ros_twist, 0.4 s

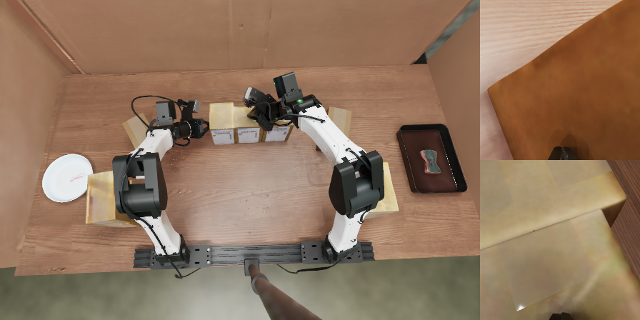R 447 2 156, 26 67 -70, 93 -36 1, 0. L 458 156 74, 42 -69 -59, -36 -73 58, 0. Camera 34 43 908, 32 0 -95, -3 -100 -1

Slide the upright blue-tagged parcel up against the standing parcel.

right_twist: {linear: {x: 0.002, y: 0.002, z: 0.038}, angular: {x: 0.02, y: -0.08, z: 0.01}}
right_gripper: {position: 0.000}
left_twist: {linear: {x: 0.007, y: 0.041, z: 0.000}, angular: {x: 0.00, y: 0.01, z: 0.08}}
left_gripper: {position: 0.000}
